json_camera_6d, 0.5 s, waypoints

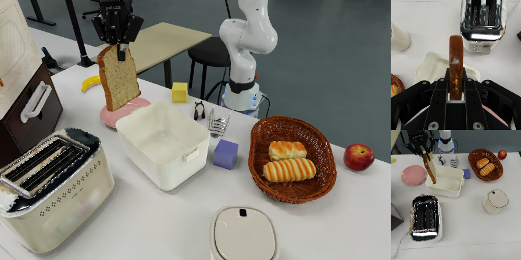R -184 -177 626, -4 97 23, -90 -14 41, 19. Camera 626, 0 -76 -65
{"arm": {"position": [-0.184, -0.177, 0.626], "rotation": [-0.432, 0.188, -0.882, -0.901, -0.138, 0.411], "gripper": 0.019}}

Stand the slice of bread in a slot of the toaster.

{"arm": {"position": [-0.283, -0.100, 0.508], "rotation": [-0.413, 0.104, -0.905, -0.886, -0.275, 0.373], "gripper": 0.018}}
